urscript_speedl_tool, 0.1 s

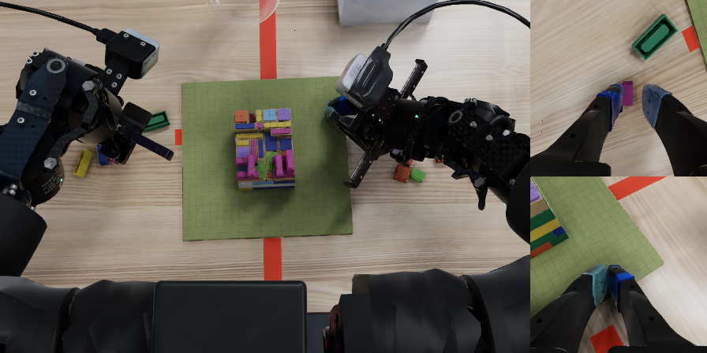R 66 836 334, -68 62 40, 51 0 86, 0. L -175 819 298, 8 99 14, 88 0 -47, 16. Camera 849, -1 96 29, 100 1 0

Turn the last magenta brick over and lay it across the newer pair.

speedl(in_tool([0.000, 0.000, 0.000, 0.00, 0.00, 0.00]), a=5) # right
rq_move(255) # right
speedl(in_tool([0.000, -0.006, 0.033, 0.03, 0.00, 0.03]), a=5) # left
rq_move(212) # left
